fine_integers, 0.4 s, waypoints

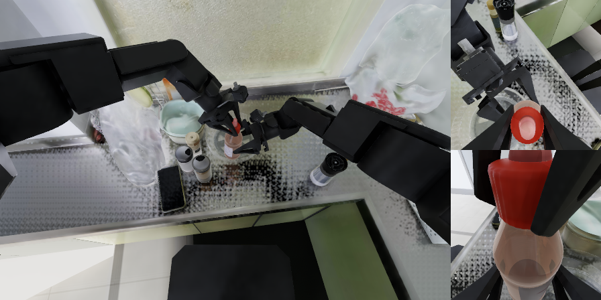R 535 -1 116, -27 92 -29, 96 28 0, 51. L 532 -3 199, -31 -63 -72, -90 43 1, 29. Base. Camera 218 25 639, 49 0 -87, 0 -100 0
53493,-81,11581,-11804,-15712,-8711,5073,53239,-297,19939,13076,-20531,5163,2949,0,0,0

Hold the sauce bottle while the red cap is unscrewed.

53155,-27,12151,-14003,-14147,-10652,928,52869,-567,20215,16134,-18576,6602,0,-2,0,-4
